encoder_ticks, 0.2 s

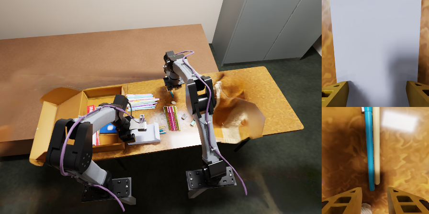R joints 12 140 123 -65 0 1, 494 -126 50, 13 2 -99, 20 -98 1, 24. L joints -16 93 49 -42 18 73, 245 105 41, -1 -31 -95, -100 1 1, 60. Camera -128 -14 854, 53 -3 -85, -10 -99 -2
2187,3642,3447,1305,2051,2054,24,1861,3104,2609,1572,2247,2879,60

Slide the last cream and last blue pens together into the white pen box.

2185,3651,3447,1310,2045,2049,25,1862,3101,2598,1579,2241,2878,60
